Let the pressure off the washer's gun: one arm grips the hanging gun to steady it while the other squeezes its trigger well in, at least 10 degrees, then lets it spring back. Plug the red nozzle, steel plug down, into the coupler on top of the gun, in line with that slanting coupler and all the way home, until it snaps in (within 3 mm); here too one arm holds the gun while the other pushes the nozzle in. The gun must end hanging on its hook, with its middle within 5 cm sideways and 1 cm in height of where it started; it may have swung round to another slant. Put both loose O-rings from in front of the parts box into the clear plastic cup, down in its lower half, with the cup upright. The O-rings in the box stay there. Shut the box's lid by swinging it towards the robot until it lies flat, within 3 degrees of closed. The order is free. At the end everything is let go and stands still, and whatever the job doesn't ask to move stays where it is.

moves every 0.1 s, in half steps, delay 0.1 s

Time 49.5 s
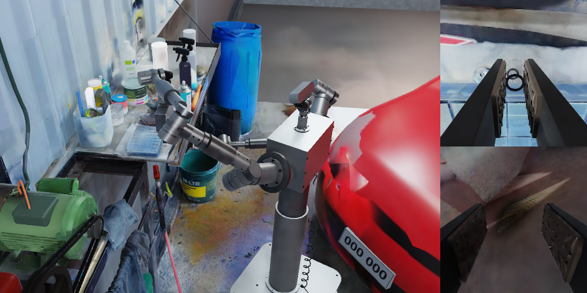C534 R436806716412460474544454423044e592833757 L440755639500600499491499400013e468676554 E500519

L449438495
L434450493
L437460495
L447466496
L472482497e505494516
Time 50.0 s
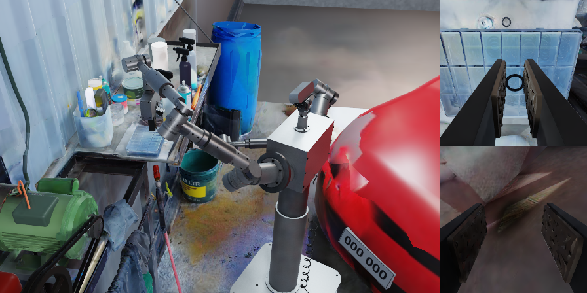C534 R436806716412460474544454423044e592833757 L426741637500600500491500400013e468675557 E500519

L493496500e509494506
hold
hold
hold
L487498513502498503490e498500508
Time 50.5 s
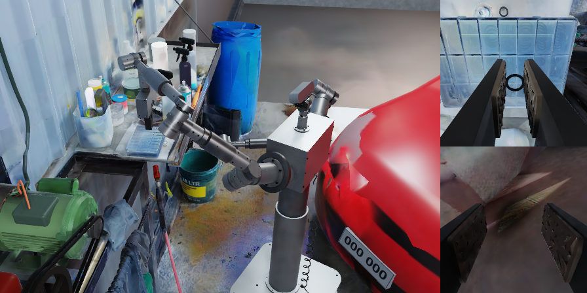C534 R436806716412460474544454423044e592833757 L425741637500600499491499400013e468675560 E500519

L455496548506492510490e494500535
L419494589514486517490e488502570
L392492621518482524490e484508593
L384494638519480526490e482518609
L388498640521482525490e481526612
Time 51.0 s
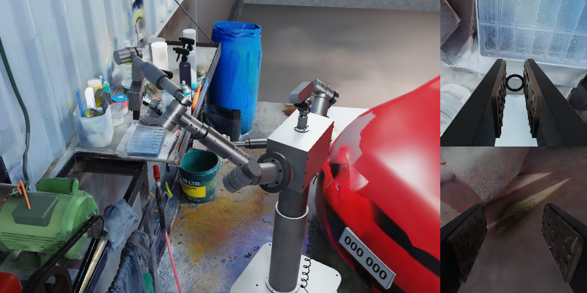C534 R436806716412460474544454423044e592833757 L403738662482598511504512401013e466677576 E500519

L401502627519486523490e485530600
L423504603516488518490e488530581
L454502562511492510490e492520548
L483504525e497510521
L498502504
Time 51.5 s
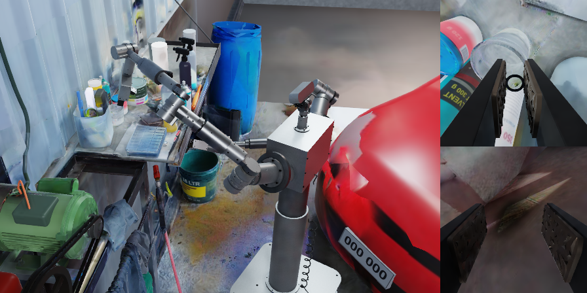C534 R436806716412460474544454423044e592833757 L386738684467592521510525404013e463682595 E500519

hold
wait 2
L488514510
L475528521
L474538522
L476542522e500518538
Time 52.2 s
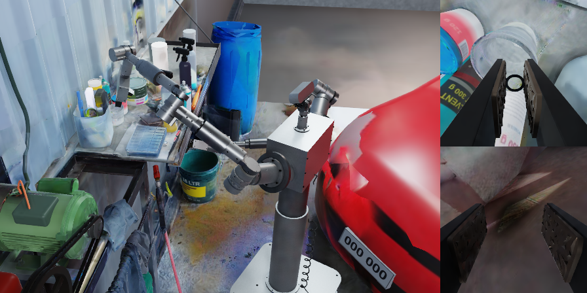C534 R436806716412460474544454423044e592833757 L382743687467592521510526404013e461685599 E500519

L477542517e503514534
L479542516
L481546512
L482548509
L489528505498500501514
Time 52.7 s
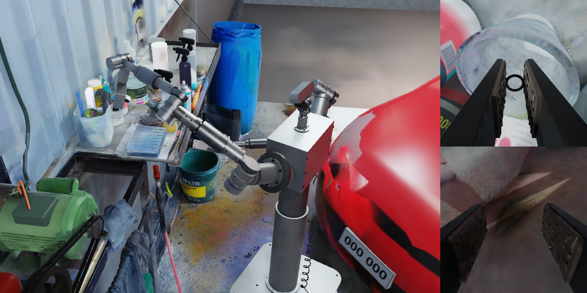C534 R436806716412460474544454423044e592833757 L376754691467592521510526404013e460690605 E500519

L498508501498502501510
hold
hold
hold
hold
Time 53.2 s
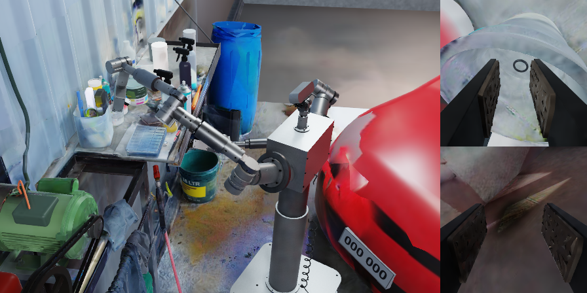C534 R436806716412460474544454423044e592833757 L376756692467592521510525404023e459690606 E500519

hold
L508478495
L515456490
L521440489
L522434486
L522438486
L519444488
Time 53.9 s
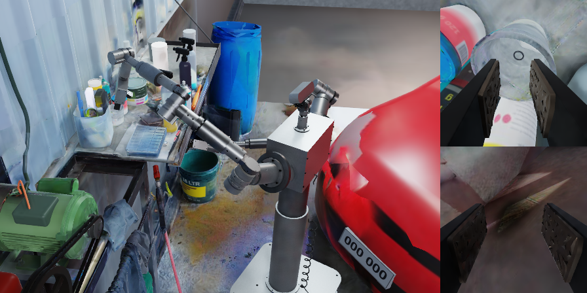C534 R436806716412460474544454423044e592833757 L381742689467592521509525404023e463686604 E500519

L510468494e517488501
L504490500e511494502
hold
hold
hold
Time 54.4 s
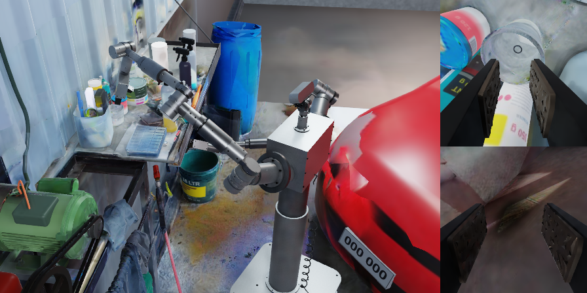C534 R436806716412460474544454423044e592833757 L382737687467592521509525404023e465683602 E500519

L505500492e501496494
L519500474496502498500e507484477
L538496447491504494500e511472457
L557498426488506489500e518464439
L572502404487508487500e522458419
L586508390486510485500e526458403
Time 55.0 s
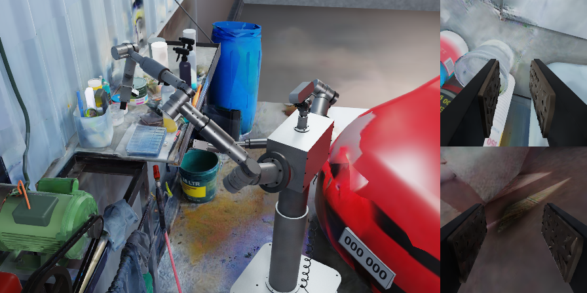C534 R436806716412460474544454423044e592833757 L394739673475596514506516401023e469677590 E500519

L595514385485512484500e527466397
L604522381485512481500e528472395
L608526386487514480500e527482397
L603528398490514480500e522490405
L591526416492512484500e518498420
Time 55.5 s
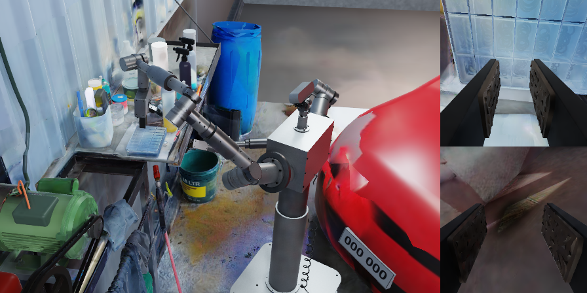C534 R436806716412460474544454423044e592833757 L419745645491600504497503400023e475671567 E500519

L570522439494510487500e513502439
L540512465497506492500e507502467
L516504488e503500486
L503498498
hold
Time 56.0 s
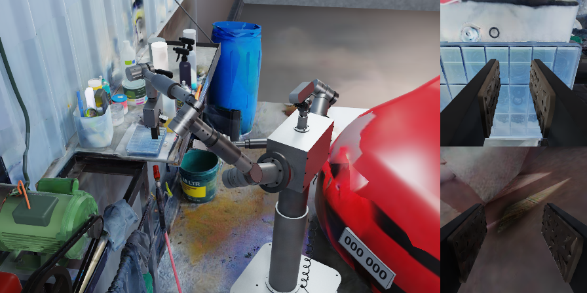C534 R436806716412460474544454423044e592833757 L431749634500600500491500400023e477671556 E500519

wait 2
L517506508
L533512515
L538514519500500500505
L538514519500500500505
L531524516500500500506
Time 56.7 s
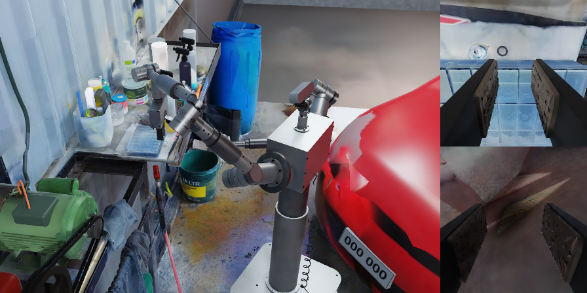C534 R436806716412460474544454423044e592833757 L439753637500600500491500400028e478670556 E500519

L525534513
L513540506
L503542501
L496536500
L493530500
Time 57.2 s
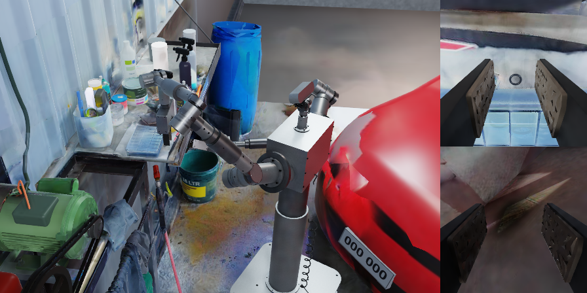C534 R436806716412460474544454423044e592833757 L442761639500600500491500400032e478670557 E500519

L493522500
L496514500
L497508499500500500494
L498504501500502500494
L500504500500500500478
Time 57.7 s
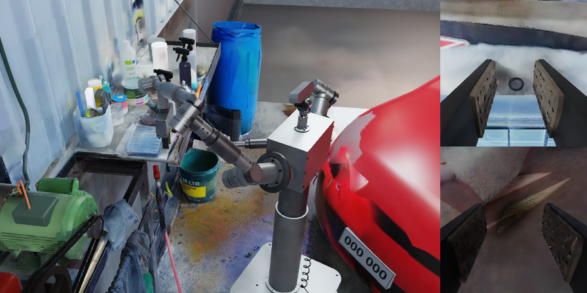C534 R436806716412460474544454423044e592833757 L441765639500600501491501400028e477670558 E500519

L499502498500500500479
L501504497499500498494
hold
hold
hold
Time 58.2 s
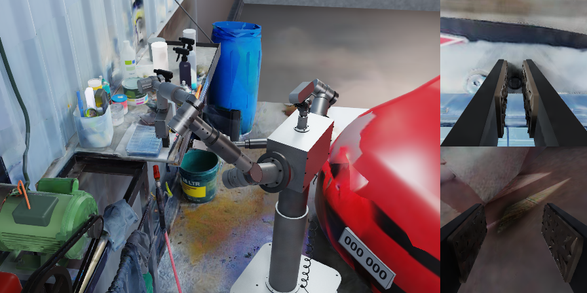C534 R436806716412460474544454423044e592833757 L441765639500600501491501400011e477670557 E500519

L506494498
L513486499
L511464498
L503444501
L486434500
L472428497
L449438494
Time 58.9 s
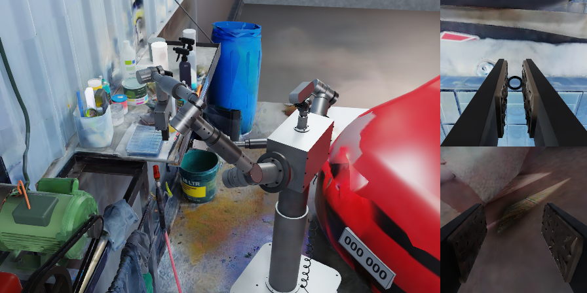C534 R436806716412460474544454423044e592833757 L439751638501600500492500400011e478670558 E500519

L434450492
L436460493
L446468494
L472484497
L494498499
